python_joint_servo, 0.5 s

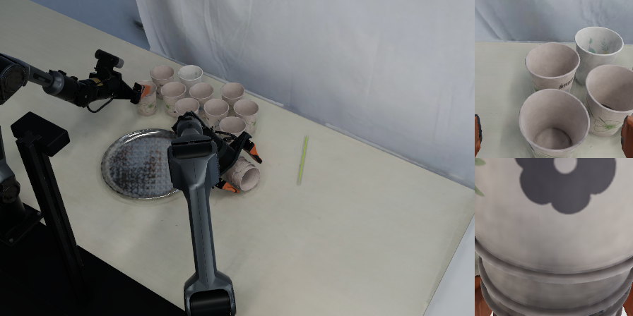R joints 32 130 -93 -40 64 -14, 417 -120 40, 37 -48 -80, 85 -17 50, 91. L joints -4 104 -47 -3 -23 4, 463 275 135, 89 -2 -46, -2 -100 1, 96. Camera -496 -666 1215, 59 36 -72, 53 -85 0
right.servo_j([0.567, 2.276, -1.628, -0.695, 1.112, -0.238])
right.gripper.move(0.091)
left.servo_j([-0.074, 1.810, -0.815, -0.060, -0.407, 0.070])
left.gripper.move(0.096)

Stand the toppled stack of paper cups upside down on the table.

right.servo_j([0.566, 2.271, -1.611, -0.695, 1.109, -0.237])
right.gripper.move(0.076)
left.servo_j([-0.074, 1.809, -0.815, -0.061, -0.406, 0.070])
